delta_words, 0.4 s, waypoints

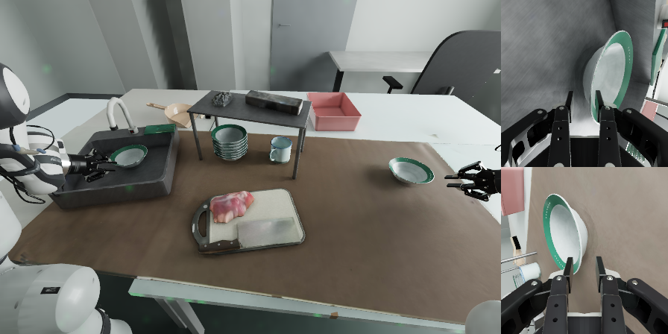R 701 551 548, -47 60 64, 36 80 -49, 29. L -597 572 691, 42 62 66, 31 -78 54, 31. Camera 623, -1 65 76, 100 2 0

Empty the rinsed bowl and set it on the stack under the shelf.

R open 1 L up 5 away 4 tipaway 3 close 1
